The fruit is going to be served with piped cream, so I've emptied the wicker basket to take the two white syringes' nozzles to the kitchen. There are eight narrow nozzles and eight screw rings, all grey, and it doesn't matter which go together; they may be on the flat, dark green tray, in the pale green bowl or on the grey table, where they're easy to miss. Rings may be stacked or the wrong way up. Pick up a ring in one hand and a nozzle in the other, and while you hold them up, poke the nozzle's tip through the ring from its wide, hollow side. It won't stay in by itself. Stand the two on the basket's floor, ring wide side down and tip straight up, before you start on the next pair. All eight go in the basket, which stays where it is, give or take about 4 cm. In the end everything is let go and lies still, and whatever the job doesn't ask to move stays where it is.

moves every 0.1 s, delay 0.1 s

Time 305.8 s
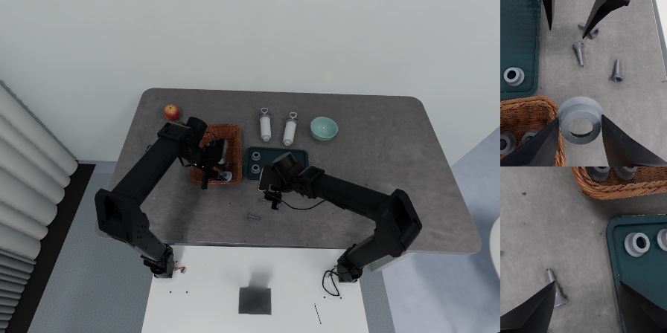C557 R517716367462586534522473594048 L482693364556583500488508401031

R515521489479489459500 L492501497505506505490
R515518489481489463500 L497501498
R515515489482489467500
R512508491488492478500
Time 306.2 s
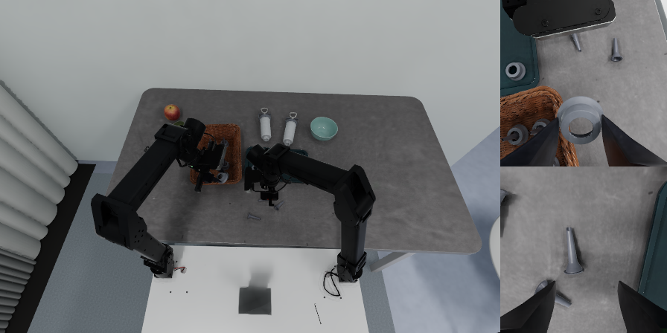C557 R520723366504599509501491600048 L479693363552586502479515403031

R510504493492495488500
R506499495496498495500
R503499497498499497500
R503500497
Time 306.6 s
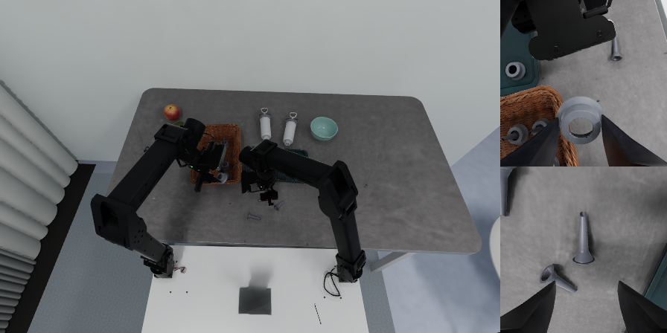C557 R521725365518598503495498600048 L479694363551586502479515404031

R503500496
R503500496
R502500497
hold
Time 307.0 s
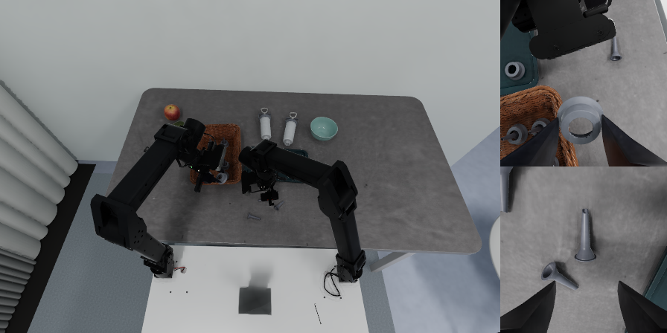C557 R522725364519598502495499600048 L479694363551586502479515403031

hold
hold
hold
R500510500499500501495
R500520501499500501495
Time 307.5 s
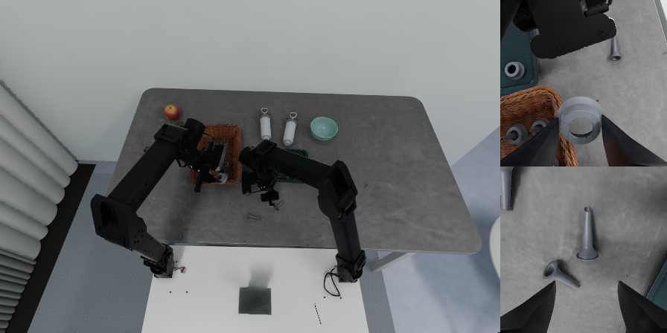C557 R522725364519598501494500600047 L479694363551586502479515403031

R501531502
R501535503
R500525502
R499513502
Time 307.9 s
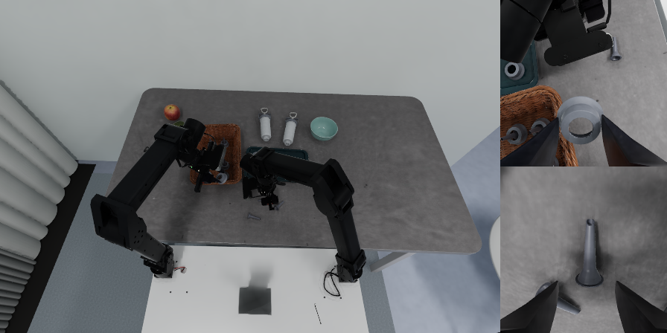C557 R523736364520598500494501600044 L479694363551586502479515403031

R499504502
R500502500
R501502500
R501502500
